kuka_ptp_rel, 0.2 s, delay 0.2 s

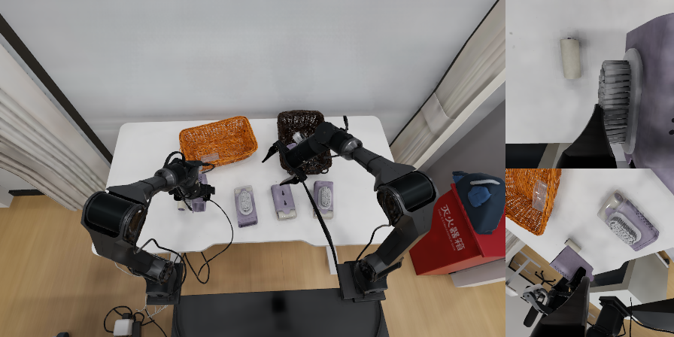R joints 21 98 -69 43 57 43, 289 -37 239, -4 61 -79, -69 -59 -42, 85. L joints -21 88 -41 7 41 -27, 245 228 137, 10 2 -99, 0 -100 -2, 65. Camera -148 47 1014, 50 -2 -87, -1 -100 1

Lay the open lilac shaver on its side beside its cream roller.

R: GRIP(85.2)
L: PTP_REL {A1 -0.05, A2 -0.08, A3 0.09, A4 0.19, A5 -0.02, A6 -0.31}
L: GRIP(24.5)
